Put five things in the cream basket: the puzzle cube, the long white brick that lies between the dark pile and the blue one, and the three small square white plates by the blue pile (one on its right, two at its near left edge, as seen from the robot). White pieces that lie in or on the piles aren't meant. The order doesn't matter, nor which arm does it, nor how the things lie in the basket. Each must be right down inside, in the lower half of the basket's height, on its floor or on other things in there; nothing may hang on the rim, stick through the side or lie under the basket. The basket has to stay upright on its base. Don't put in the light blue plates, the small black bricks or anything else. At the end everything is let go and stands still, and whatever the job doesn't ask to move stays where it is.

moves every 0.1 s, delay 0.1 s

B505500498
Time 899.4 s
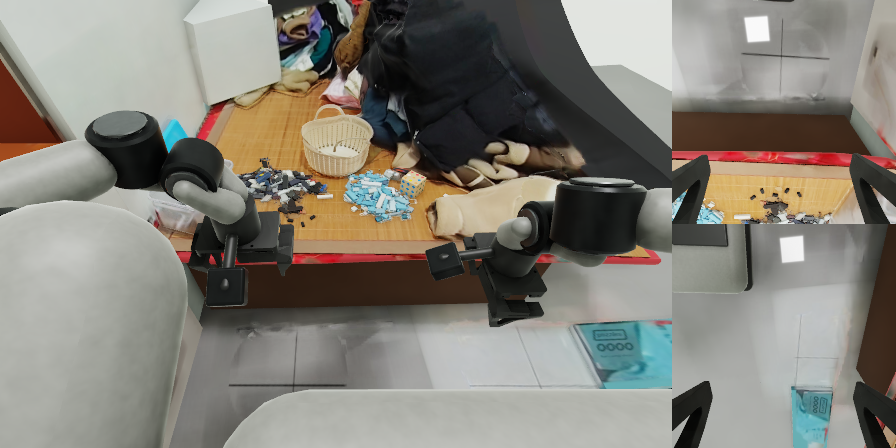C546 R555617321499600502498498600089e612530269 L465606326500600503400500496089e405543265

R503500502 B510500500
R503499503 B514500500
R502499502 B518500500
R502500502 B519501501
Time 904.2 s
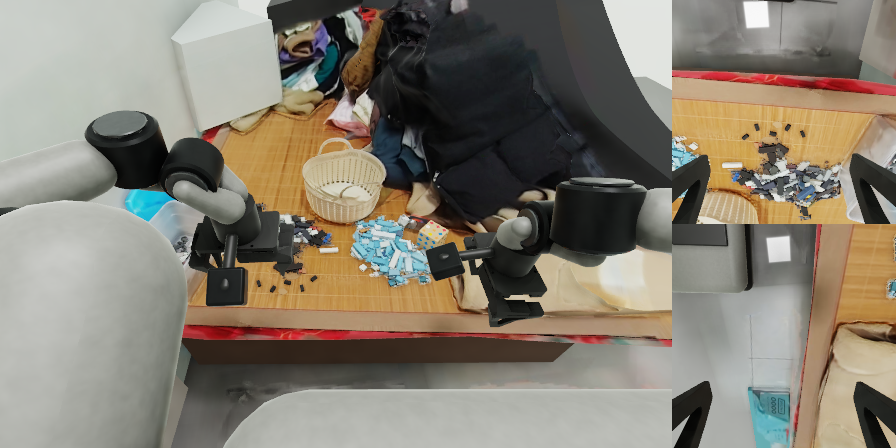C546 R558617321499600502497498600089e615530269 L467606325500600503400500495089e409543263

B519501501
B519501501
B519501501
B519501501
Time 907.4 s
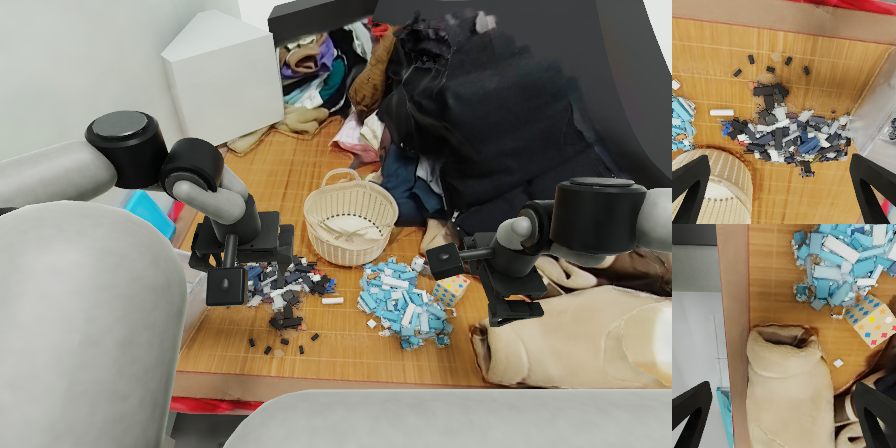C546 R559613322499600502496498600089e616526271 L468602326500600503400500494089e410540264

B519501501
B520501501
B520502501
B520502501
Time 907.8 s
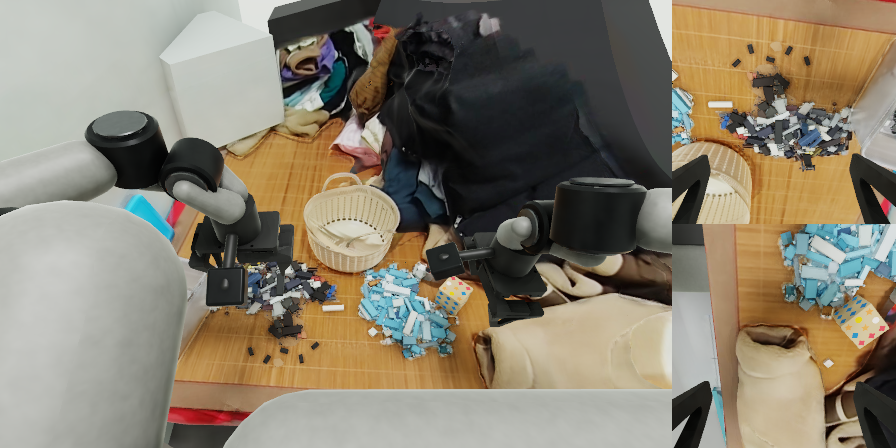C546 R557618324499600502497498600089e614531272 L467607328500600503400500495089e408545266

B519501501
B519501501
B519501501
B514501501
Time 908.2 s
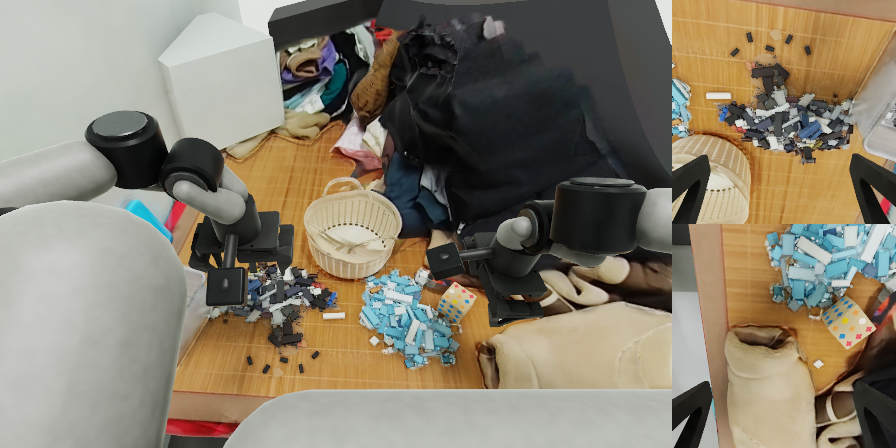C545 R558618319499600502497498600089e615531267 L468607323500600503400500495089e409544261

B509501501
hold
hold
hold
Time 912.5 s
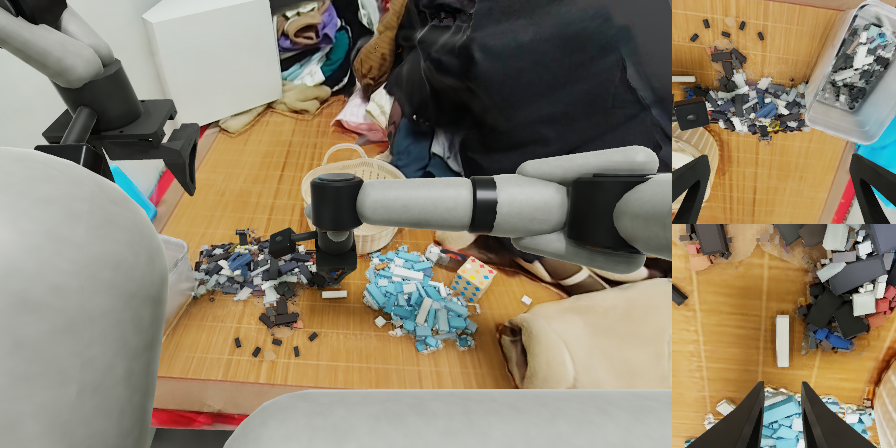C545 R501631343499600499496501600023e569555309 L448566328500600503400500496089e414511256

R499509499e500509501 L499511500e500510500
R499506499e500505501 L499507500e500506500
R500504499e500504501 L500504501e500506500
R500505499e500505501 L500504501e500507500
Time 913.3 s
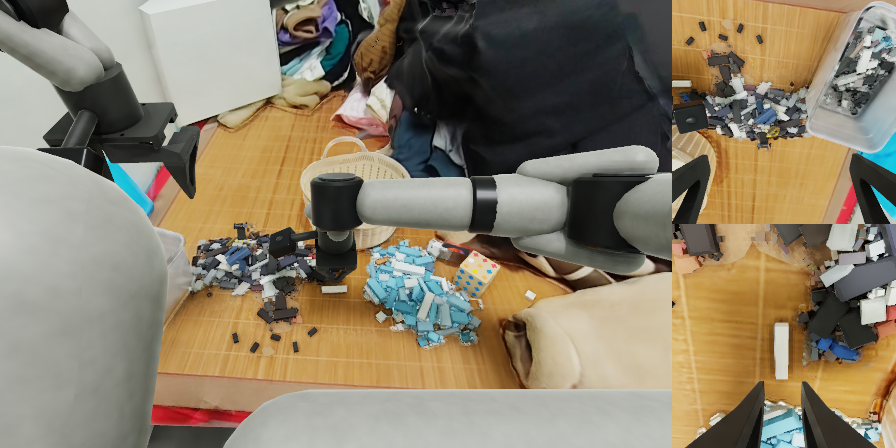C546 R498627339499600500495500600023e566552304 L444563323499600503400500495089e411508250

R499505498e500504501 L499505501e500506500
R499504499e500504501 L500505501e500507500
R499505498e500505501 L499506501e500507500
R500504499e500504501 L500505500e500506500
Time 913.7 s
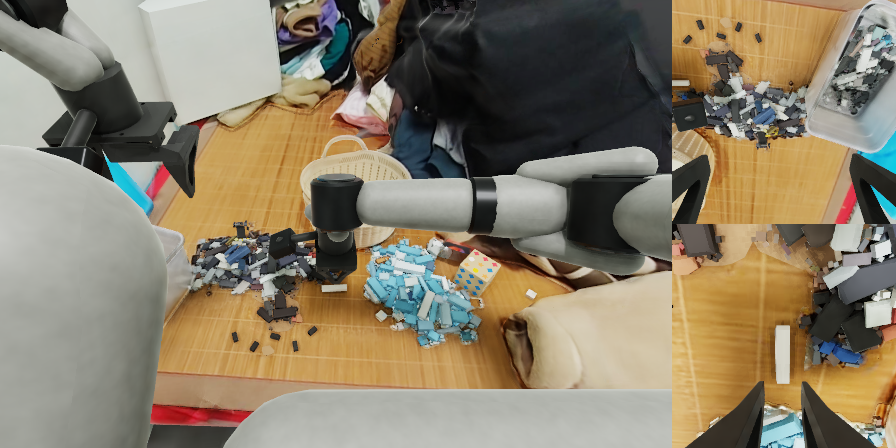C545 R500631345499600499496501600023e568556310 L446567330499600503400499496089e413513258

R499504499e500504501 L500505500e500506500
R500503500e500503501 L499504500e500505500
R500503499e500503501 L499504501e500504500
Re500501500 L499502501e500502501
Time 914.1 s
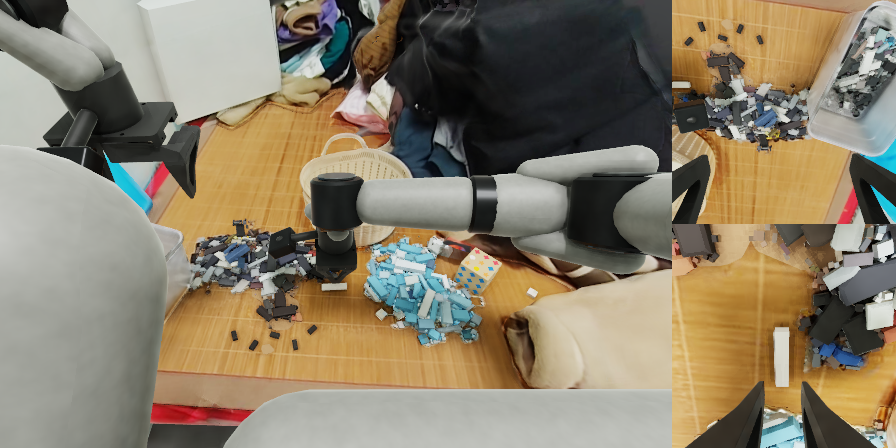C545 R500631345499600499496500600023e568556311 L446567330500600502400500496089e413512258

Re500500500 Le500500500
Re500500500 Le500500500
hold
hold
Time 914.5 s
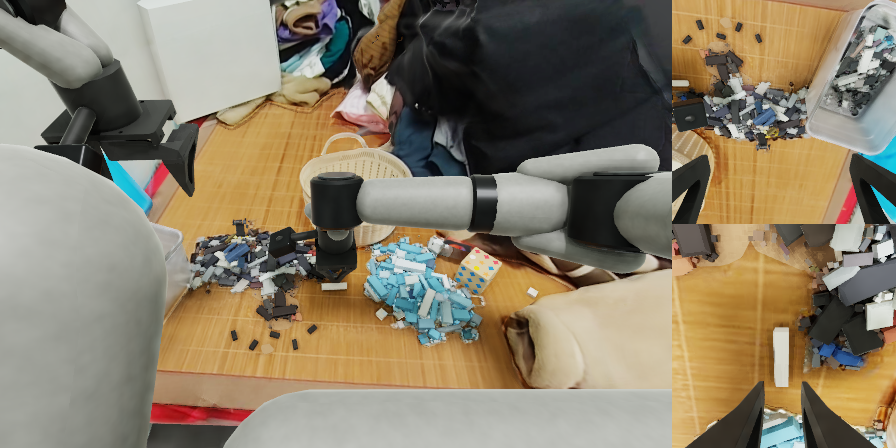C545 R500631346499600500496500600023e568556311 L446567330499600503400500495089e413512258

hold
hold
R498510499
R498520498
R498523497
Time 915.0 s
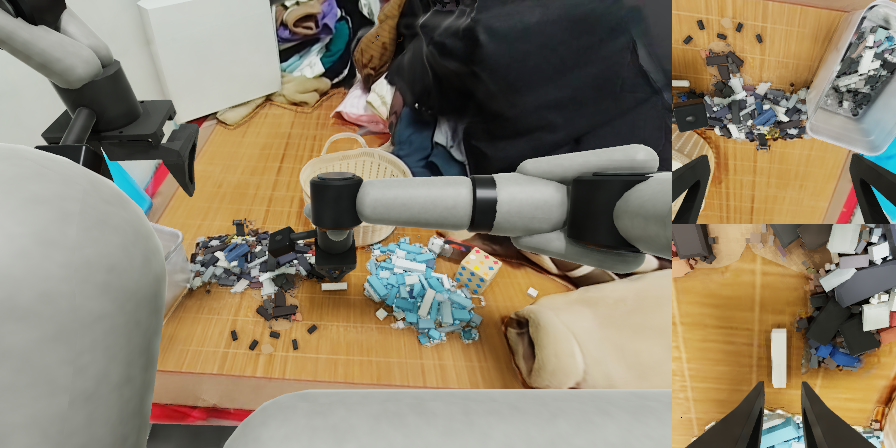C545 R499632346499600500496500600023e568556311 L446567330500600503400500495089e413512258

R500521497
R499513500
R499509500
R500506500
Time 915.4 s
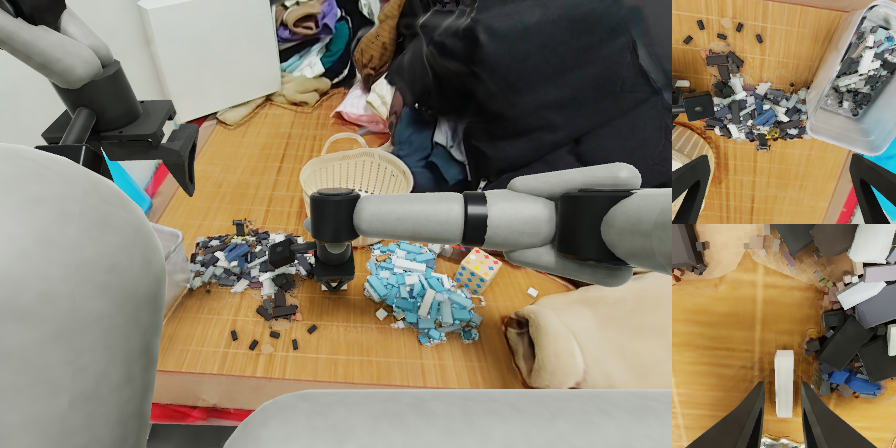C545 R499637345499600499496501600023e567560310 L446567330500600503400500495089e413512258

R501505500
R501504500500499499495
R501504500500499499495
R501503500500500500494
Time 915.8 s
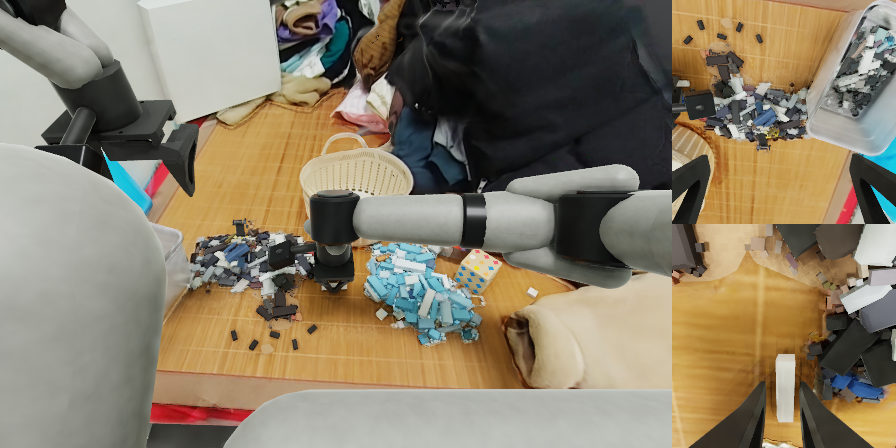C545 R499638345499600499495501600019e567560310 L446567330500600503400500495089e413512258

R500503501500500500494
R500502500500500500494
R501502500500500500495
R500501500500500500495
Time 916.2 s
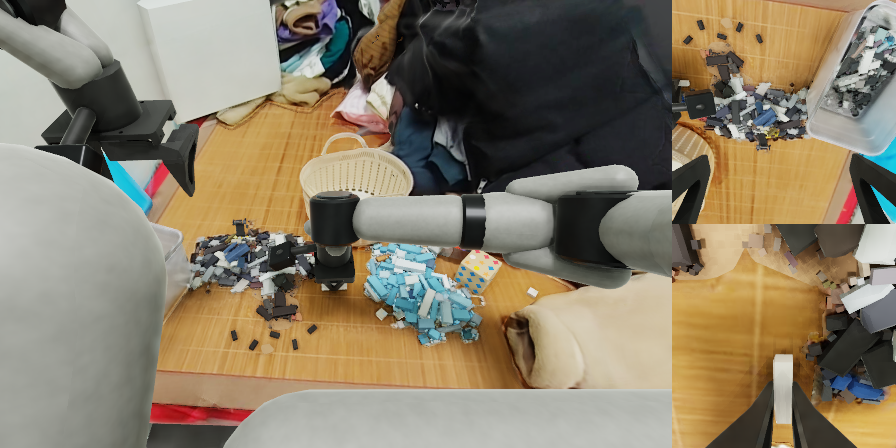C545 R499639345499600500495500600010e567560310 L446567330500600503400500495089e413512258

R500501500500500500495
R500501500500500500495
R500501499500500500495
R500495499500500500507
R500490500
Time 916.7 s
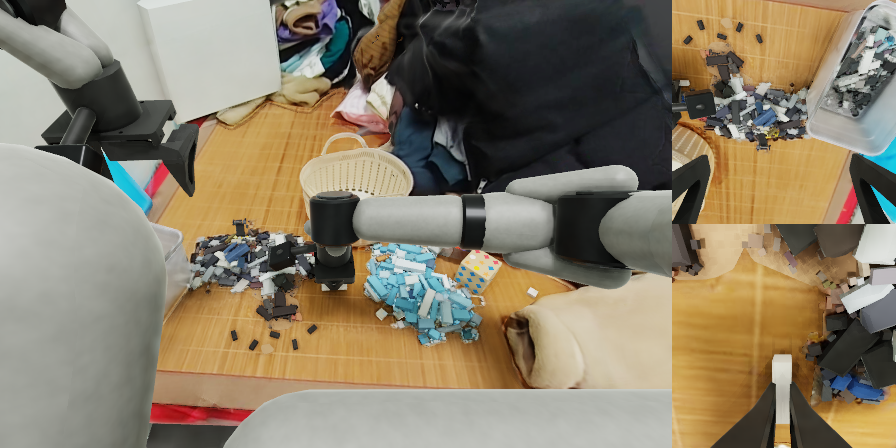C545 R499639345499600500495500600008e567560310 L446567330500600503400500495089e413512258

R500477500
R502466501
R501475502
R501490503e500489502
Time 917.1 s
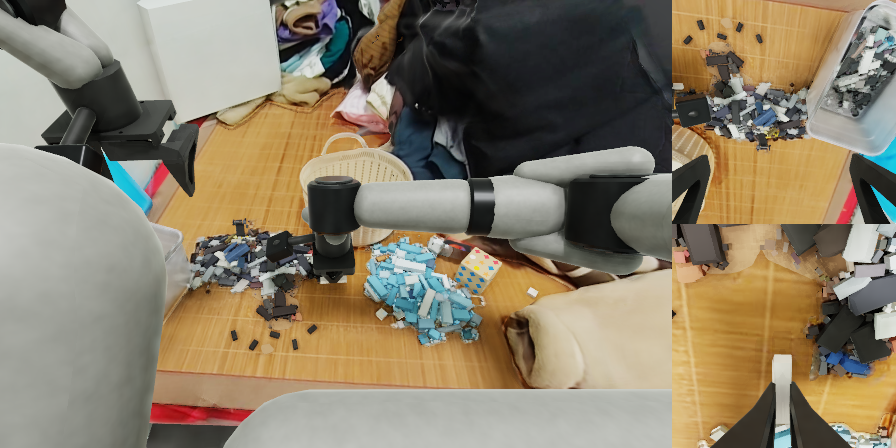C545 R499630345499600500494500600008e568556311 L446567330500600503400500495089e413512258

R502501499e500495501
R503502500
hold
hold
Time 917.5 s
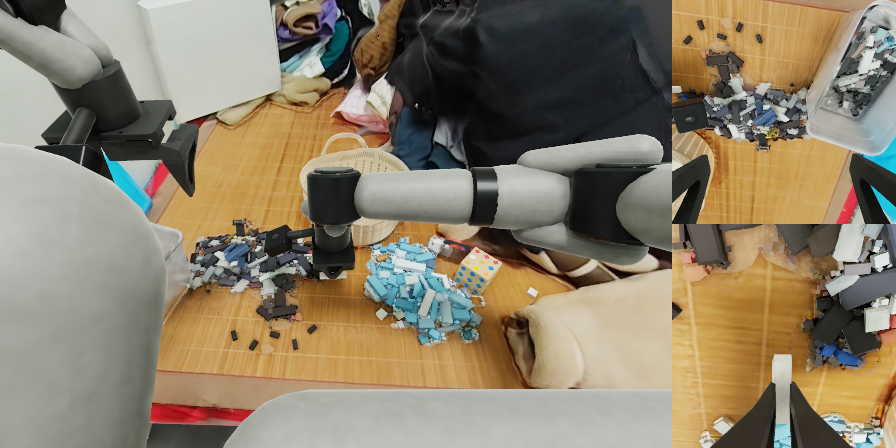C545 R499629345499600500495500600008e568553311 L446567330500600503400500495089e413512258

hold
hold
hold
hold
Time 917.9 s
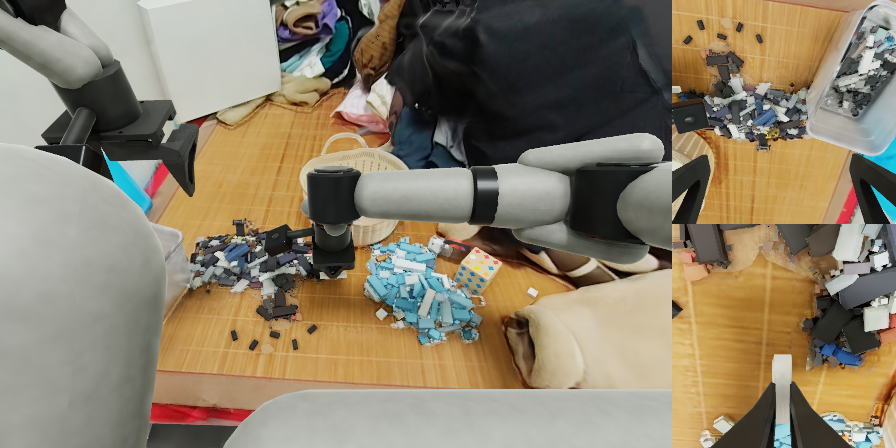C545 R499628345499600500495500600008e568553311 L446567330500600503400500495089e413512258

hold
R501484502502500500500
R502468505503499500500
R503453514505498500500
R505447522506498500500
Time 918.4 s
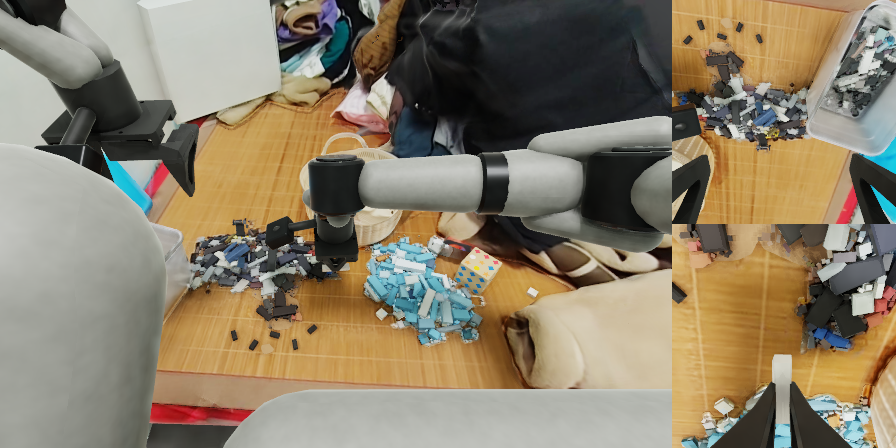C545 R500621346500600502494498600008e569547311 L446567330500600503400500495089e413512258

R509448528507498500500
R509450529507497500500
R513461537507497500500
R515469545507498500500
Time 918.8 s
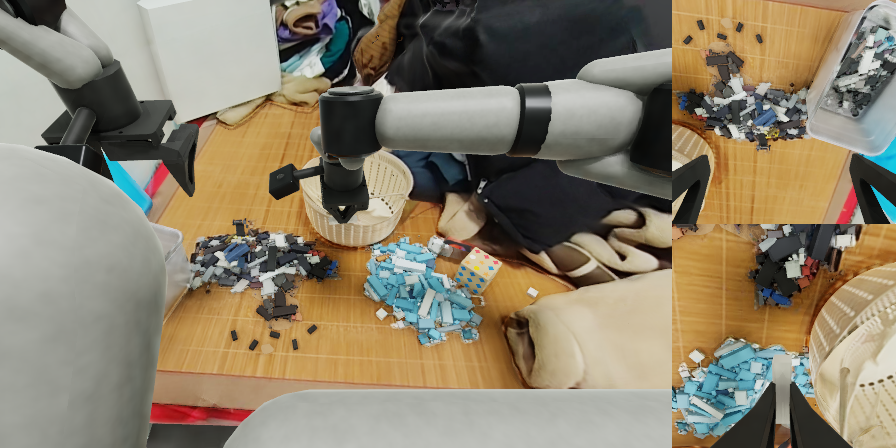C545 R503601357500599511489489599008e572534311 L446567330500600503400500495089e413512258

R520486552507499500500
R521497553506499500500
R519510551506498500500
R517520549505498500500
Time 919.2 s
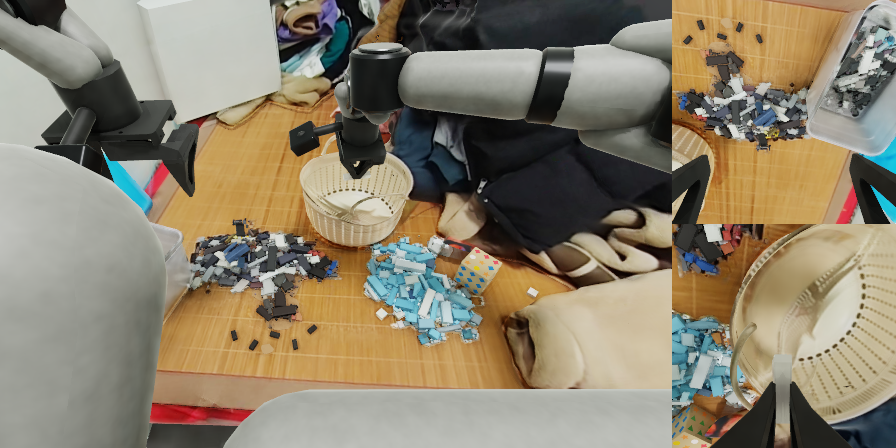C545 R511595378499598521487479597008e573530310 L446567330500600503400500495089e413512258

R510532542505497501500
R506539538506497501500
R501549527506497501500
R498555519505497500500
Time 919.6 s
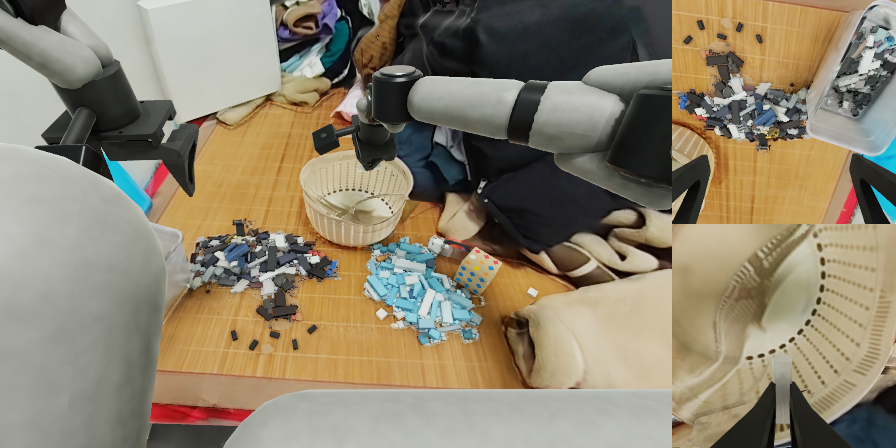C545 R518607397499595531483470594008e569539312 L446567330500600503400500495089e413512258

R495556511
R493554508
R492542505
R491533502
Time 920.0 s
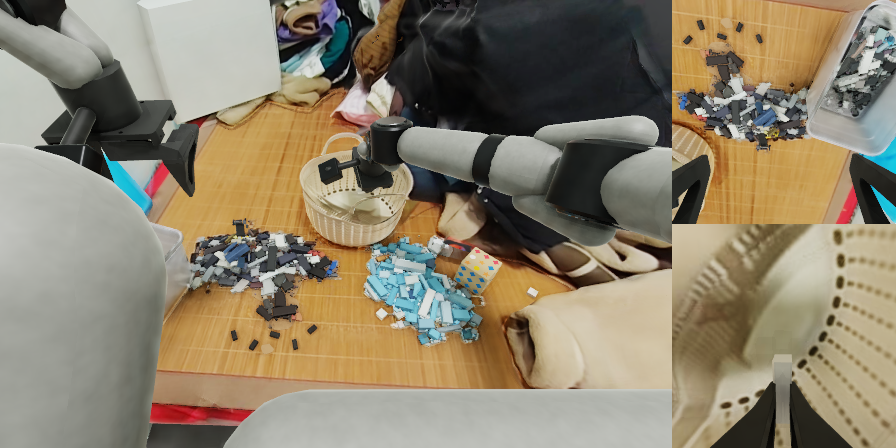C545 R519628403499594534482467593008e562551313 L446567330500600503400500495089e413512258

R492521502
R494513501
R494506500500500501520
R496502500500500501520
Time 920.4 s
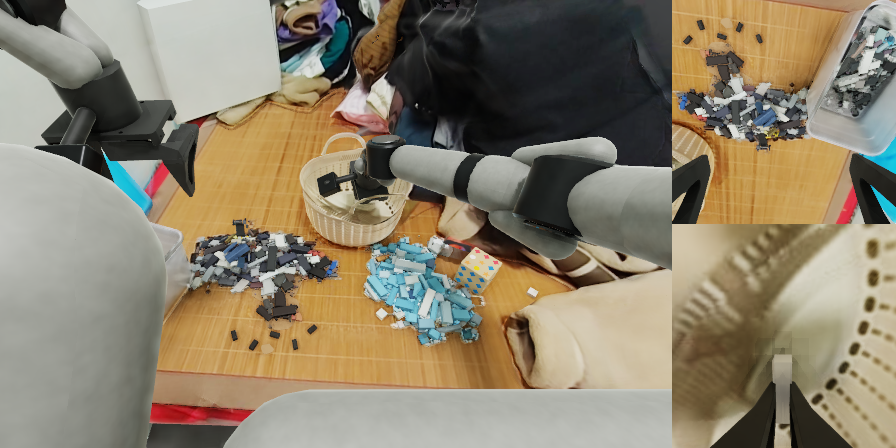C545 R517636404498594533482467593012e557555313 L446567330500600503400500495089e413512258

R497502500500500501513
R498502500
R498502500
R498502499
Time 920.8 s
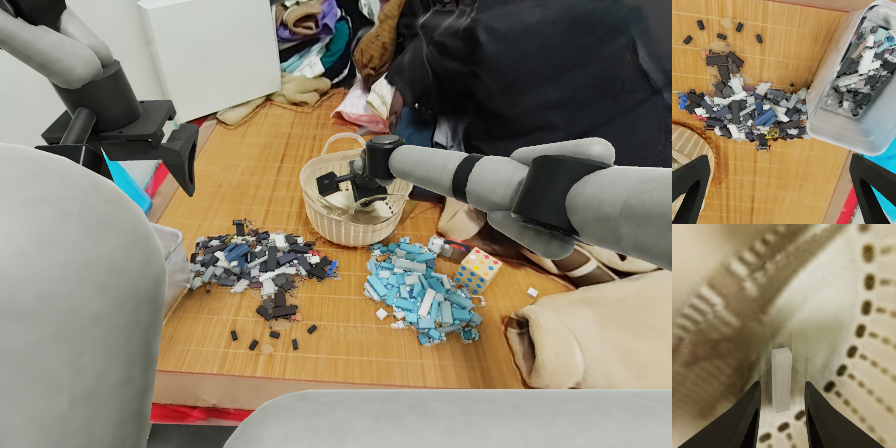C545 R517636404498594533482467593027e557555313 L446567330500600503400500495089e413512258

R498501499
hold
hold
hold
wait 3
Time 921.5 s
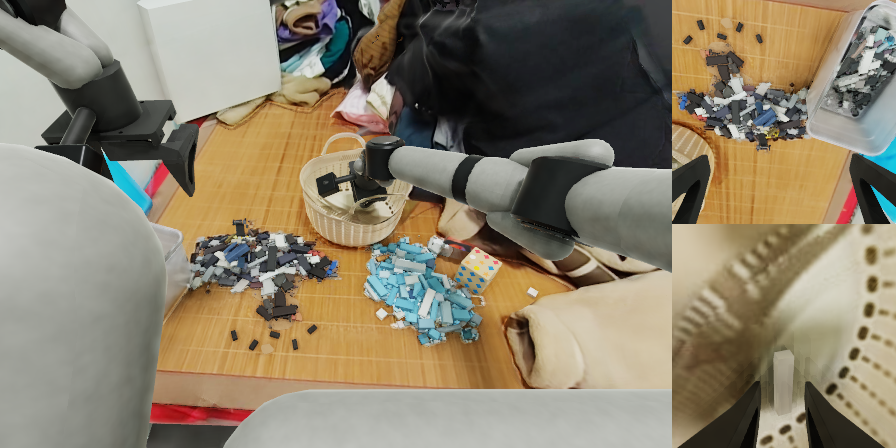C545 R517636403497594533482467593027e557555313 L446567330500600503400500495089e413512258

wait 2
R501485497
R501469494
R504452494
R507442495501500499500
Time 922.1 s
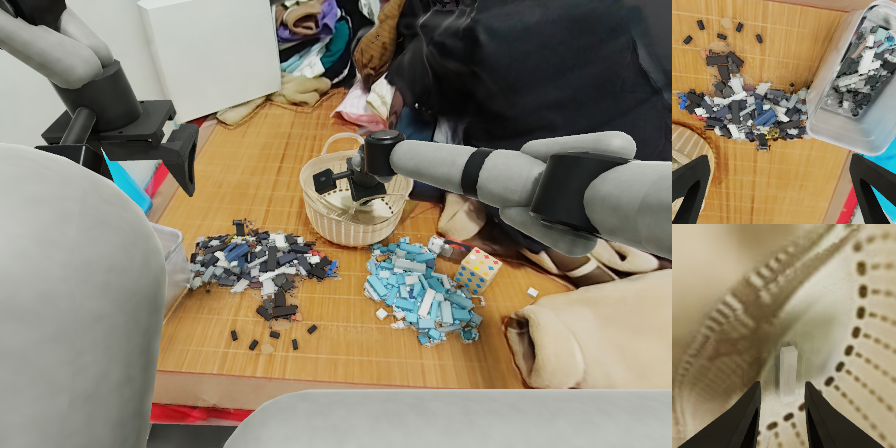C545 R515629401496594533482467593027e562552313 L446567330500600503400500495089e413512258

R507442488498495497500
R507446482495492497500
R508452473494491497500
R508458465494490497500
